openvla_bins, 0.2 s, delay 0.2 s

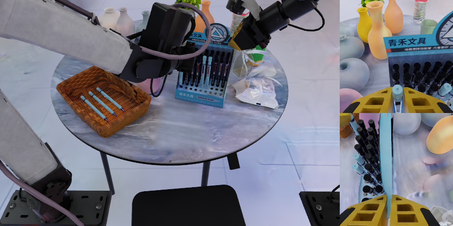R 167 -185 624, -65 30 70, 31 -74 60, 1. L 31 -161 614, 30 -35 89, 94 25 -22, 8. Camera 493, -1 -70 -71

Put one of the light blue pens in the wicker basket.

128 127 128 128 128 128 0 125 131 122 126 126 129 8
